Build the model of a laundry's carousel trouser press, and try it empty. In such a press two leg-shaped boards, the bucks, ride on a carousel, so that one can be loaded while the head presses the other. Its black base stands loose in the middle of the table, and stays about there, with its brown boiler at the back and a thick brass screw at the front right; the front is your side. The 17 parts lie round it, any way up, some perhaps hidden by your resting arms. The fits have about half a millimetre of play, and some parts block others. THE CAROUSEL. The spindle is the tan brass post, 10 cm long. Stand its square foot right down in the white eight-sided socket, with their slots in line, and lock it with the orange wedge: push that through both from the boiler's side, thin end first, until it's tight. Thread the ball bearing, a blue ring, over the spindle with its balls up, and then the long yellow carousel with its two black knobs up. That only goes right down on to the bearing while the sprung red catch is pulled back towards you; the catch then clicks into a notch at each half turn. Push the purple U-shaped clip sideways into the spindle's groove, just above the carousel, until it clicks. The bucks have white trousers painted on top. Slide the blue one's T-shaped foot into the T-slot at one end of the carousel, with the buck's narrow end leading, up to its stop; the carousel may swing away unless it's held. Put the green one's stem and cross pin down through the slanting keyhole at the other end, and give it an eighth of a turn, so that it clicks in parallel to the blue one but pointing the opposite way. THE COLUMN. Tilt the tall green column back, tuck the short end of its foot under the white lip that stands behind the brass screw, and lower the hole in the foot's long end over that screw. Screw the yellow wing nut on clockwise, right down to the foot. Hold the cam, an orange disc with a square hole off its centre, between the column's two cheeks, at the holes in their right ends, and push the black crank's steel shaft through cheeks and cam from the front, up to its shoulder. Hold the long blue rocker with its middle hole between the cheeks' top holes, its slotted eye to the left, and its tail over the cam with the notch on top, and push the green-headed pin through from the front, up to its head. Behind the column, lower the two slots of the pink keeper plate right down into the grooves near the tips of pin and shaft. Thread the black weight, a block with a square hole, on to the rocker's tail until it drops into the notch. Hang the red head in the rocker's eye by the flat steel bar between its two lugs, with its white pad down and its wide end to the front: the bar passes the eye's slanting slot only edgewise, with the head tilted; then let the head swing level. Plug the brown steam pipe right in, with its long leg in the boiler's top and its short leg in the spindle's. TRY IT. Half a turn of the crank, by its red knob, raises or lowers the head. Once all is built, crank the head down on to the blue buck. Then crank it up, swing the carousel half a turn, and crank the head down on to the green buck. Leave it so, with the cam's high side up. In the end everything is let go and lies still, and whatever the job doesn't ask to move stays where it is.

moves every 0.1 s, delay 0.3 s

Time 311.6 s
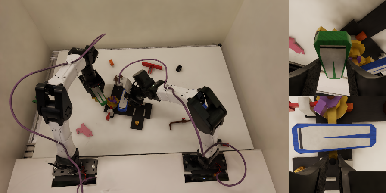C560 R474716367431570516521499598016 L435708374499600500582501557044

L499502501
hold
hold
hold
L500502500
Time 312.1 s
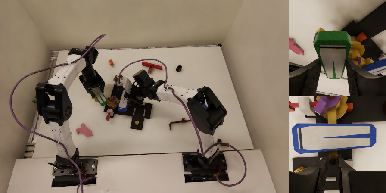C560 R474716367431570516521499598016 L435708375498600501582501557044

L500503500
L500504500
L500504500
L500507500
L500509500
L500507501
L499506501500500501490
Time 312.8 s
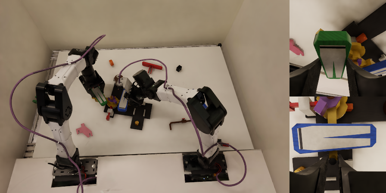C560 R474716367431570516521499598016 L435710375498600500582501557044

L499507500
L500506500499502502490
L501506500499504503490
L499505499498500501490
L498505499499495499490
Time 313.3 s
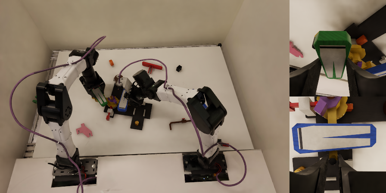C560 R474716367431570516521498598016 L435711375499600501583501557044

L499505499498497500490
L500505499498500501490
L500505499
L500505499
L500505499
